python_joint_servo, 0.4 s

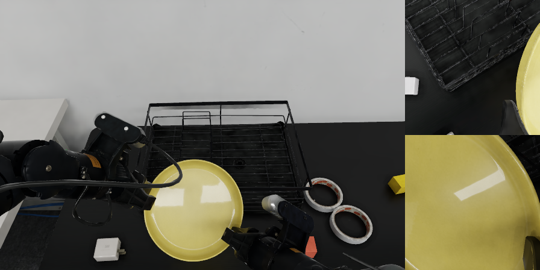R joints 65 102 -31 47 -35 34, 242 -5 156, 66 45 -60, -11 -73 -67, 3. L joints -19 74 -46 -15 35 23, 293 162 258, 44 -31 -84, -58 -82 1, 28. Camera 13 40 679, 68 2 -73, -2 -100 -4
right.servo_j([1.137, 1.780, -0.537, 0.824, -0.609, 0.597])
right.gripper.move(0.003)
left.servo_j([-0.326, 1.298, -0.809, -0.262, 0.603, 0.402])
left.gripper.move(0.028)

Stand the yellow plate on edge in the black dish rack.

right.gripper.move(0.000)
left.servo_j([-0.341, 1.371, -0.784, -0.289, 0.491, 0.424])
